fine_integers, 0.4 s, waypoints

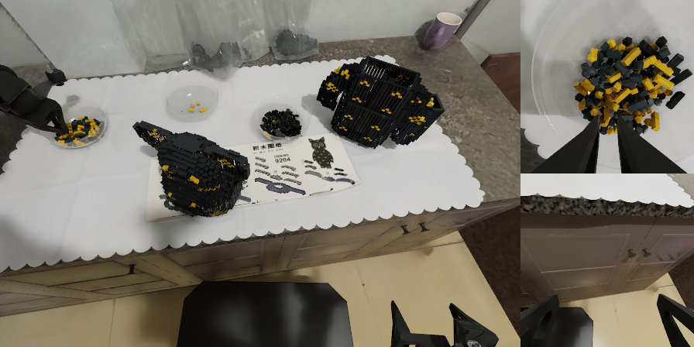R 219 -285 -1, 85 -12 -52, -3 -98 17, 99. L 602 537 47, 12 1 -99, -34 -94 -5, 17. Base. Camera 218 26 502, 50 0 -87, 2 -100 1
21872,-28527,-133,25974,871,14449,9889,60179,53735,4724,-30570,5407,-1810,1699,0,0,0

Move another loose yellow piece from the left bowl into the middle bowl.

21884,-28517,-119,25961,882,14476,9889,60100,54010,4685,-30564,5319,-1774,1739,0,0,0
